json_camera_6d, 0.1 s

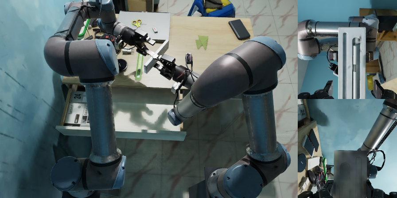R 28 -174 949, -82 -50 27, -2 -45 -89, 59. L 23 -232 979, 82 51 -27, 2 45 89, 75. Camera 997, -2 -45 -89
{"right": {"position": [0.028, -0.174, 0.949], "rotation": [-0.572, 0.738, -0.358, -0.023, -0.451, -0.892], "gripper": 0.059}, "left": {"position": [0.023, -0.232, 0.979], "rotation": [-0.575, 0.737, -0.356, 0.021, 0.448, 0.894], "gripper": 0.075}}

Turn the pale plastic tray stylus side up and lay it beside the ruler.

{"right": {"position": [0.028, -0.174, 0.949], "rotation": [-0.571, 0.739, -0.359, -0.021, -0.450, -0.893], "gripper": 0.018}, "left": {"position": [0.049, -0.215, 0.971], "rotation": [-0.575, 0.737, -0.354, 0.020, 0.445, 0.895], "gripper": 0.076}}
